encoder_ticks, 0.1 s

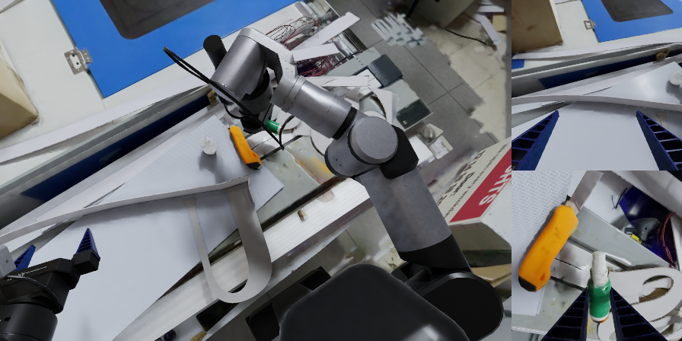R joints -105 -33 67 -37 -82 105 -96, 502 -193 71, 1 -15 -99, 55 -83 14, 29. L joints -12 85 33 -123 85 74 67, 441 316 229, 79 -22 -58, -26 -96 1, 103. Camera 214 23 784, 25 -16 -95, -53 -85 0
858,1674,2807,1628,1116,3247,958,29,1907,3013,2425,644,3011,2887,2807,103

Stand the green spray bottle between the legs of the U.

912,1541,2741,1285,1075,3206,1142,0,1907,3013,2425,644,3011,2887,2807,103
